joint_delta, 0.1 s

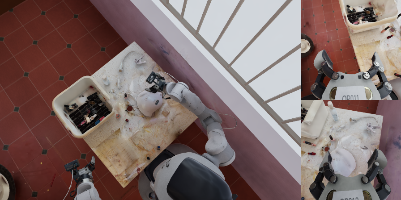R joints -65 -55 82 -109 -52 5 74, 560 -266 186, 79 20 -58, 25 -97 0, 114. L joints 92 -49 -109 -124 34 -3 -74, 451 348 223, 75 -21 -62, -25 -97 2, 126. Camera 231 30 1443, 18 -17 -97, -67 -75 0

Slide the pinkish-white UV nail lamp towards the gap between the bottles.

R641480397596499536585496
